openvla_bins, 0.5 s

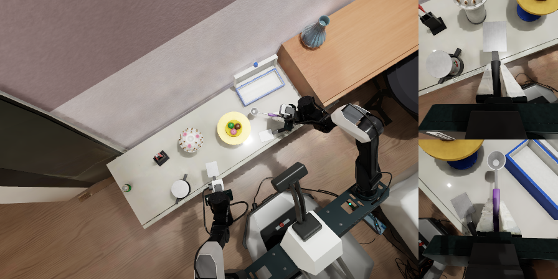R 297 -106 1377, -72 -11 68, 23 -97 9, 12. L 29 189 1259, -15 -52 84, 98 -21 4, 16. Camera 1418, 0 -15 -99

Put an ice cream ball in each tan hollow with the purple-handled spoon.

132 128 153 122 122 125 0 128 128 128 128 128 128 0
